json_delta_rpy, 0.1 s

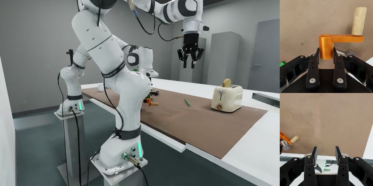R 356 -475 303, 0 0 -100, 8 -100 0, 42. L 279 -211 71, 4 5 -100, -71 -70 -6, 31. Camera -346 -914 327, 62 75 -22, 77 -64 0

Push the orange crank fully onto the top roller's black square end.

{"left": {"position": {"x": -0.4, "y": 1.1, "z": 0.7}, "grip": 0.00}}
